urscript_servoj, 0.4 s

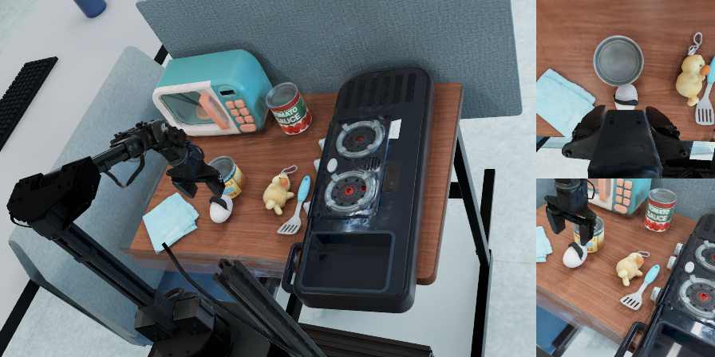R joints 21 0 33 0 53 15, 249 94 83, 3 1 -100, 9 -100 -1, 51. Camera -172 -512 743, 48 52 -71, 34 -85 -40
servoj([0.3602, 0.0024, 0.5820, -0.0001, 0.9275, 0.2625])
rq_move(0)

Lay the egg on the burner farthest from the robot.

servoj([0.3527, 0.0192, 0.5824, 0.0078, 0.9283, 0.2586])
